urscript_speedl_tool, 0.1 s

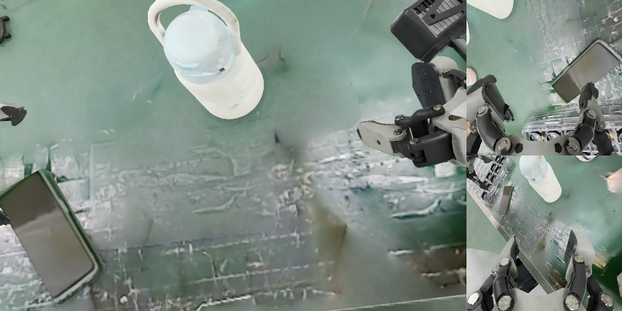R -30 652 210, -77 53 36, 62 45 65, 71. L -442 721 204, 53 83 15, -23 31 -92, 108. Camera 850, -25 93 25, 97 26 0

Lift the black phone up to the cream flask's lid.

speedl(in_tool([-0.003, -0.016, 0.032, 0.36, -0.27, 0.04]), a=5) # right
rq_move(116) # right
speedl(in_tool([-0.001, 0.049, 0.025, -0.40, -0.13, 0.48]), a=5) # left
rq_move(26) # left
